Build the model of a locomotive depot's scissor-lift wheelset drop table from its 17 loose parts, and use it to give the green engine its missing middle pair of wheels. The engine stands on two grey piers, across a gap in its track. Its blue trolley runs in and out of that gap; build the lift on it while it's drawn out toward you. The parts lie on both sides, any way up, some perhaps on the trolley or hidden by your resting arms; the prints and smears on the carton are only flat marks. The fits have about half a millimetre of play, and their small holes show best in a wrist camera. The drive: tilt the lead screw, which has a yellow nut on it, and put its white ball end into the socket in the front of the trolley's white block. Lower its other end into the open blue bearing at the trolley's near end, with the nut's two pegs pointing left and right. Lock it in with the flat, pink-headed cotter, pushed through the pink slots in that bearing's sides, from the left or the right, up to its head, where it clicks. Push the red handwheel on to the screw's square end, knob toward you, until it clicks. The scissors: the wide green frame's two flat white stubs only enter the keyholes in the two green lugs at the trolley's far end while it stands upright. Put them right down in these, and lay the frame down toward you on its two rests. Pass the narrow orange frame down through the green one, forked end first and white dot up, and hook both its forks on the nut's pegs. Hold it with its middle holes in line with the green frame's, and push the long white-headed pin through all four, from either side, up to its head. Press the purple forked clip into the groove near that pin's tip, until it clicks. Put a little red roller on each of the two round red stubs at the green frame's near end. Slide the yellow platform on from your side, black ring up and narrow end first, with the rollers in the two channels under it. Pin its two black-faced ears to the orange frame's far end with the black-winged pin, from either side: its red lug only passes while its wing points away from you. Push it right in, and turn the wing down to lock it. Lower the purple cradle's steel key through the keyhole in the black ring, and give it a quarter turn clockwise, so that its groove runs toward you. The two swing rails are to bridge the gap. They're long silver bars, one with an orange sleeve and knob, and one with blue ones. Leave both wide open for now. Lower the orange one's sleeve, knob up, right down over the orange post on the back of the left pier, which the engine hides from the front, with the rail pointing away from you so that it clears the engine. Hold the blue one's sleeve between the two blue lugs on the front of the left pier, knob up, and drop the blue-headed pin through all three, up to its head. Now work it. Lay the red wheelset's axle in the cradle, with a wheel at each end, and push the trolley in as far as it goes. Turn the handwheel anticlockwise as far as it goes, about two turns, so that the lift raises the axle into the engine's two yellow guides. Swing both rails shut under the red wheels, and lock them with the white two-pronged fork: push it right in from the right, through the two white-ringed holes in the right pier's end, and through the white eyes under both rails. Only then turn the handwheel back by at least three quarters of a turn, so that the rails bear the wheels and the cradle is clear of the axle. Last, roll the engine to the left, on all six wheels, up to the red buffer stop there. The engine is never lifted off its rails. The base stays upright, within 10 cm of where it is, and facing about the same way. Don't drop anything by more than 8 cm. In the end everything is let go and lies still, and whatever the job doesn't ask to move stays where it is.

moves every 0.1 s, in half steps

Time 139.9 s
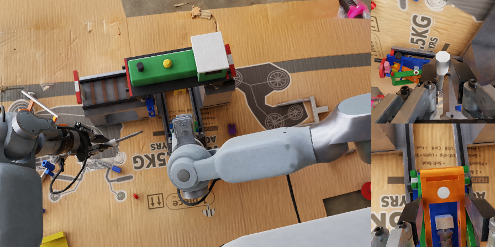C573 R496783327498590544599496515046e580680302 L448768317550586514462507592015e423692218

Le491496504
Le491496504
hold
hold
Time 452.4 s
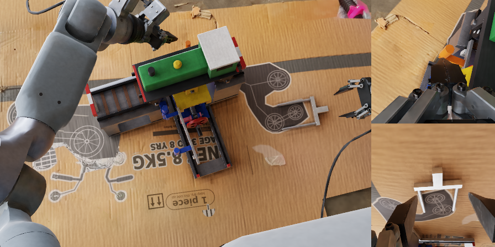C573 R600783347456590503517512402061e638645287 L490747381558578525561479424000e423669275

L499462489503498503500
L502440466509498504500
L502430445515496508500
L505428423516496508500e393440442
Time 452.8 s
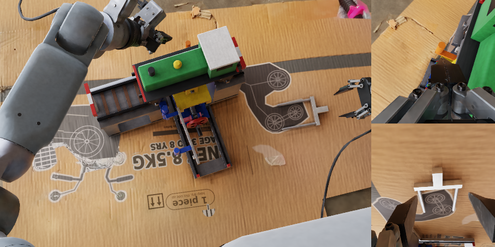C573 R600783347456590503517512402061e638645287 L488736375553578534567487427000e413667267

L507432413517498513500
L505450413515504514500
L513460417510504509500
L508470428509502506500e455456464
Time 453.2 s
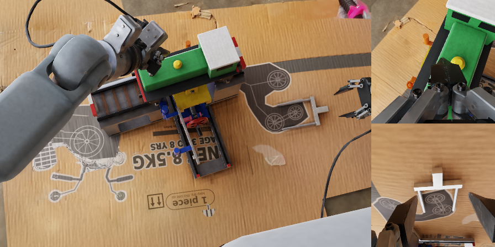C573 R600783347456590503517512402061e638645287 L487726360546578543569500427000e396655257

L502478426507502506500
L501482422505502505500
L503488424505502503500e469466461
L504498425e469460466
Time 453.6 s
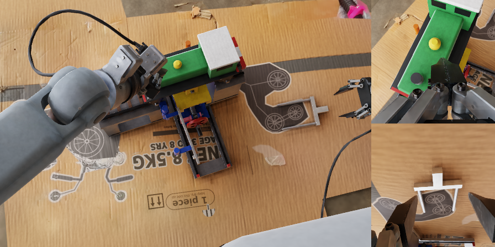C573 R600783347456590503517512402061e638645287 L485722347543577547569506428000e390648249

L497510421501502502500
L499514423
L503524424
L500534426e483474471
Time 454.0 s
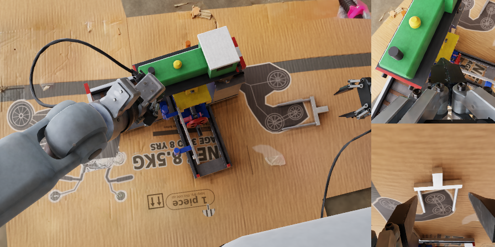C573 R600783347456590503517512402061e638645287 L484725334542577548569507428000e385644241

L497538429e485472476
L496540433
L497544437499502498500
L498548435495502497500
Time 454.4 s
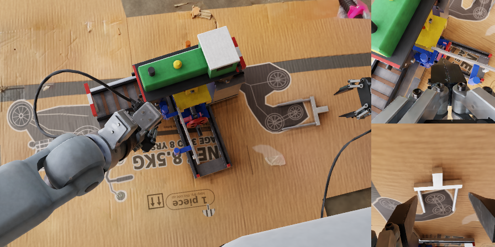C573 R600783347456590503517512402061e638645287 L483733322543577548568507427000e383641235

L495552437492500498500
L498550444
L499548446495500497500
L499532463e497494495
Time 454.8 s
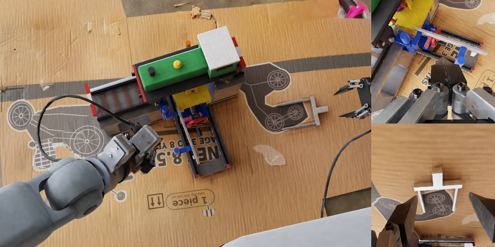C573 R600783347456590503517512402061e638645287 L482741313545577546568503427000e383642231

L495528472e498494500
L496524476
L496524474
L498522477496500499500
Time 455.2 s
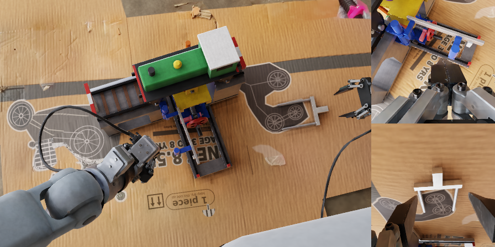C573 R600783347456590503517512402061e638645287 L482745309545577545568503427000e383641231

L498516483
L498516485
L500514484
L501516482
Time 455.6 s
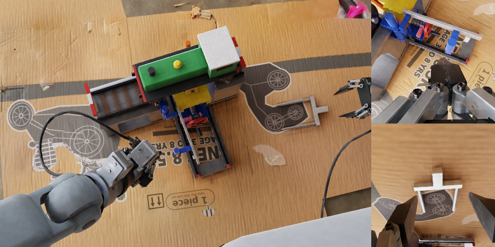C573 R600783347456590503517512402061e638645287 L481747307545577545568502427000e383642230

L500516484497500497500
L500514485
L498508491
L500504492
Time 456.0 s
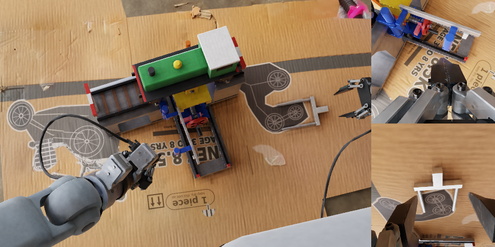C573 R600783347456590503517512402061e638645287 L481749306546577544568501427000e383642230

L500502494
L501502494
L501502494
L501502494
L501502496
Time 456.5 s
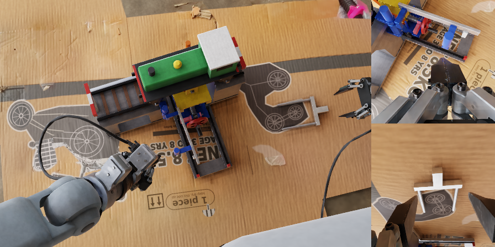C573 R600783347456590503517512402061e638645287 L481749305546577544568501427000e383642230

hold
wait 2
L509514506
L517526513
L521530516500502502500
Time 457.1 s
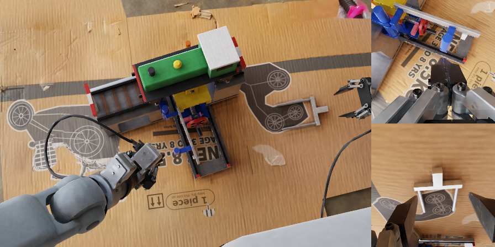C573 R600783347456590503517512402061e638645287 L484752306546577544568500427000e384645232

L515528514
L509522513
L506520510
L510512509
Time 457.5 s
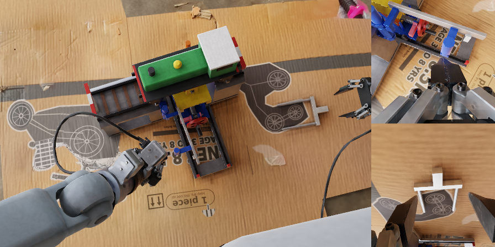C573 R600783347456590503517512402061e638645287 L486756308546578543568501426000e386649236

L516504508
L531500510503500497500
L542500515505500495500
L548500520505500495500
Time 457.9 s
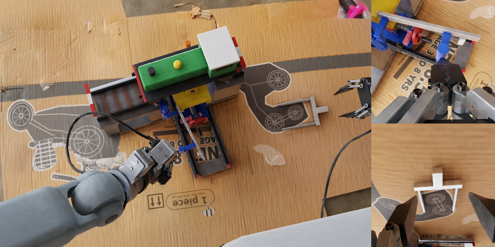C573 R600783347456590503517512402061e638645287 L493757310548576544568500426000e389653239

L551498525506500493500
L549498533506500493500
L547500536505500495500
L542498546508498494500
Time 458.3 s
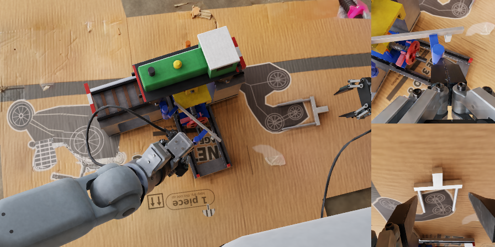C573 R600783347456590503517512402061e638645287 L503757316551572547567500426000e393658245

L539498549508498494500
L531502551507500496500
L527500556508500494500
L519500556505498495500
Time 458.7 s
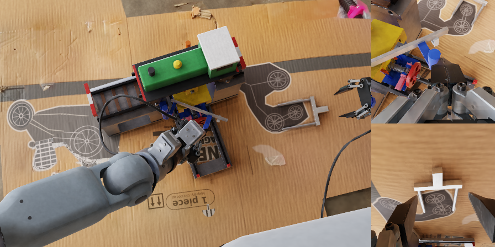C573 R600783347456590503517512402061e638645287 L510757324555567550568500426000e398663250

L511498554505498497500
L509496546505500497500
L503496538505500497500
L500496533
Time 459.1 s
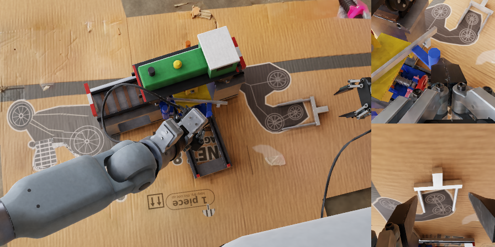C573 R600783347456590503517512402061e638645287 L512757331556565551567500426000e401664253

L499496529504498499500
L502496525
L501498519
L501496519502500499500
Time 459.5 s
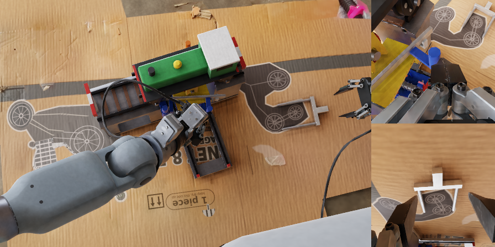C573 R600783347456590503517512402061e638645287 L512757335556564552568500427000e402665254

L501496521
L498496524
L498494518
L499494512
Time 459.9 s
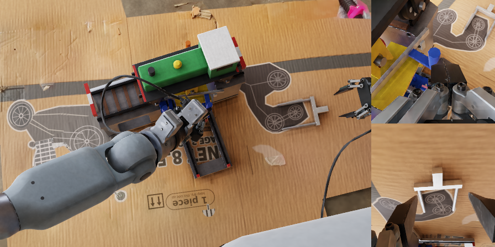C573 R600783347456590503517512402061e638645287 L512757337557563553568500426000e402665255

L500496506
L500496506
L500496506
L500496506
L499496506
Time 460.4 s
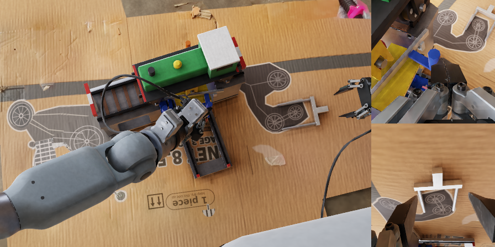C573 R600783347456590503517512402061e638645287 L512757337557563553568500426000e402665255

L499498504
hold
hold
L499500504500500498500
L500500508
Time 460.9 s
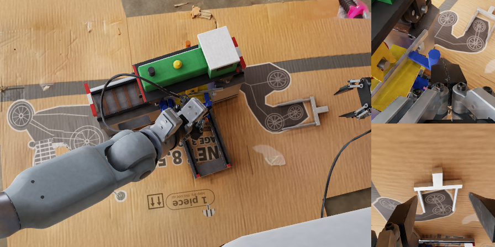C573 R600783347456590503517512402061e638645287 L512756338557563553568500427000e402665255

L500500510502500499500
L500500510
L500500510
L500500510
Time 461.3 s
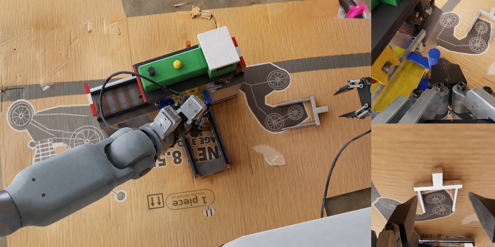C573 R600783347456590503517512402061e638645287 L512757340557562554568501426000e403665256

L499498512
L498500510500500498500
L498498510
L496500509
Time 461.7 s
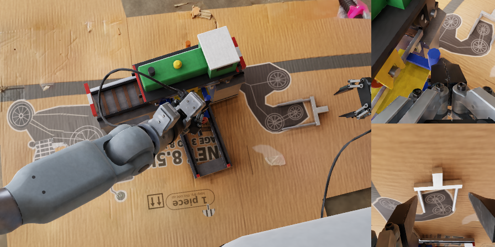C573 R600783347456590503517512402061e638645287 L512757342558561554568500426000e403665256

L499500506
hold
hold
hold
L497496495
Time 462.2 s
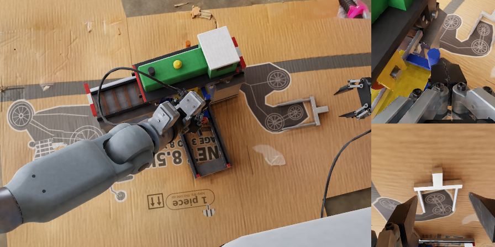C573 R600783347456590503517512402061e638645287 L512756342558561554568500426000e403665256

L497494487
L488484481
L482478475
L475474469
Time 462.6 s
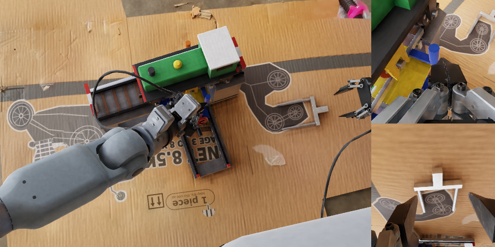C573 R600783347456590503517512402061e638645287 L508753339558561554568500427000e400663254

L475468469
L487480478
L500492490
L505500495
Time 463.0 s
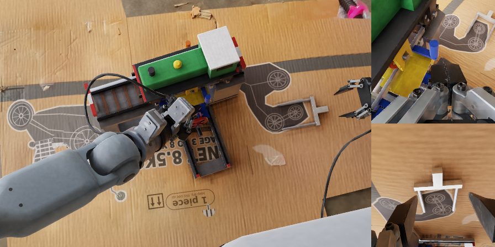C573 R600783347456590503517512402061e638645287 L506750336558561554568500427000e396660251

L503502495
L501502496
L501502496
L501502496
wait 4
R491524504500500500477
R484542506500500500477
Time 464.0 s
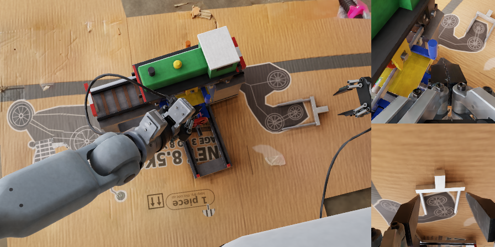C573 R599785348456590503517512402049e637646289 L506750336558561554568500427000e396660251

R483538502500500500484
R489532501498500500495e475512527
R493530502e472510530
R491528502
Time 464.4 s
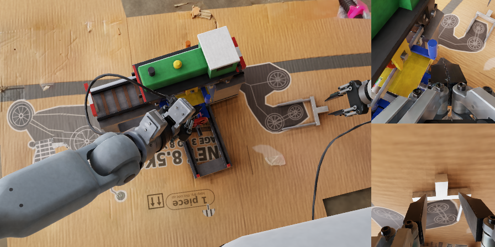C573 R596792348455589503517511402038e632650293 L506750336558561554568500427000e396660251

R498518501
R496516501
R494516500
R492516498e483502518
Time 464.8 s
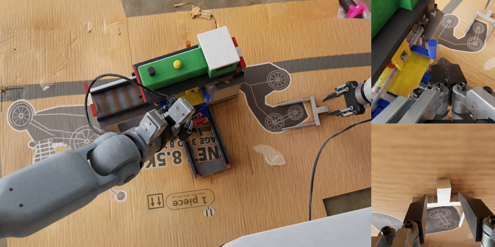C573 R595795349455589503517511402038e629653295 L506750336558561554568500427000e396660251

R494512499e484498521
R499512498
R496512501
R494508500
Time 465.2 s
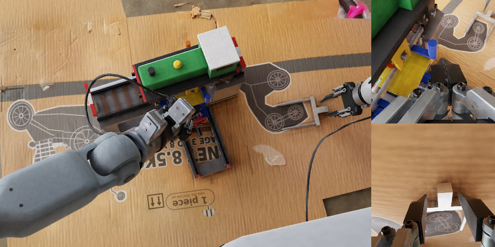C573 R595797349456590503517511402038e627653297 L506750336558561554568500427000e396660251

R496504499500500500462
R498502500500500500462
R499502498500500500474
R499502498500500500485
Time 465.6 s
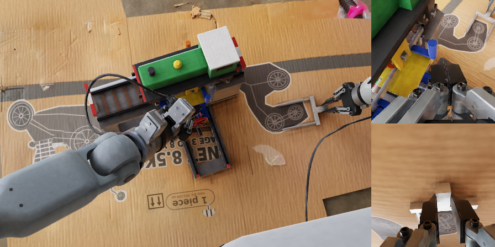C573 R594797349456590503517511402016e627653297 L506750336558561554568500427000e396660250

R499502498500500500485
R499502498500500500485
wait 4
R500484500 L492498482508492494540
R502464500 L485498463513486489540
R489446518498498501490 L480508441512484486540
R474442531497496503490 L481506444514484487540
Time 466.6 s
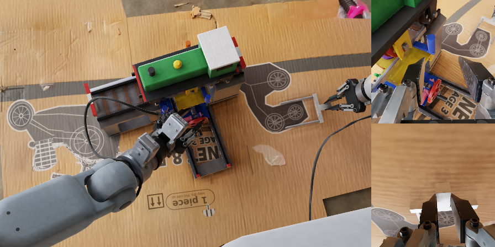C573 R594791350456590501518510402016e629648297 L503748330557550565575502433046e394662242

R467454533 L486506455511486490540
R466458537498496501490e487476526 L488506458509488490540
R464458538496496501490e479478534 L485500459511486488535
R460458546498494501490 L480508458509486490522
